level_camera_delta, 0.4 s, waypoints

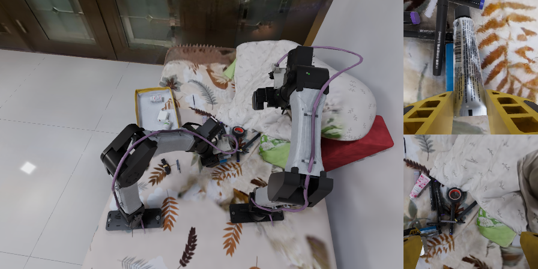R 241 550 476, -2 88 48, 100 0 4, 94. L 57 821 403, 40 91 8, 26 -3 -97, 30. Camera 868, 0 84 54, 100 0 0

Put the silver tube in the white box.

R500500500 L409454614503447498497
